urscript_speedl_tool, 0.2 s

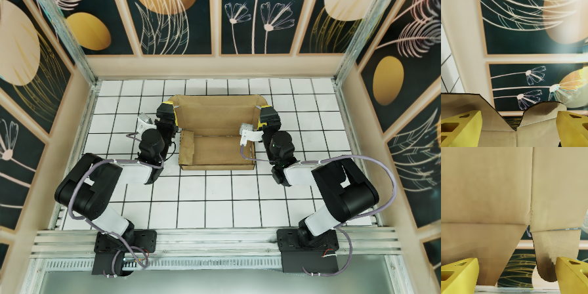R 151 762 563, -18 0 98, -1 -100 0, 59. L -169 751 571, 16 -3 99, 0 -100 -3, 56. Camera 963, 0 87 49, 100 0 0

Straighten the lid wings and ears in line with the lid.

speedl(in_tool([0.001, 0.001, 0.000, 0.00, 0.00, 0.00]), a=5) # right
rq_move(94) # right
speedl(in_tool([0.002, 0.002, 0.000, 0.00, -0.01, 0.00]), a=5) # left
rq_move(101) # left
